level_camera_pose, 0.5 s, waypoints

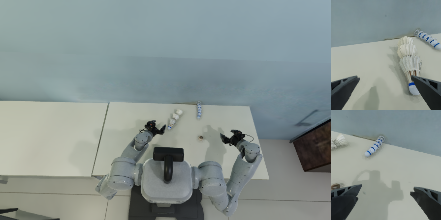R 457 1112 496, -24 58 78, 95 -2 31, 79. L -16 1178 601, 46 43 77, 88 -11 -47, 79. Camera 1245, 2 85 52, 100 -2 0
R614778374476558578595498531079 L496794400546543577588489453079

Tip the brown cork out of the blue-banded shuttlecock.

L511804390542553573587499451079
